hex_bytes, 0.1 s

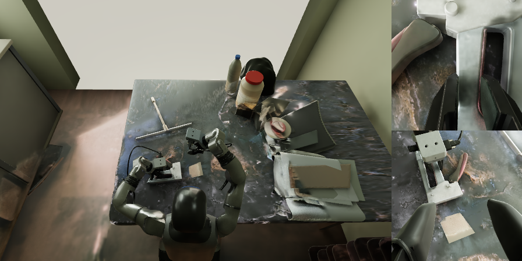R -5 850 486, -67 74 10, 16 1 99, 49. L -147 1060 451, 55 83 5, 16 -4 -99, 17. Camera 1080, 2 82 57, 100 -3 0

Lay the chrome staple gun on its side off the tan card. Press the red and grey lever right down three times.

8008008008008008006537E680E8137F17FE7F1F76
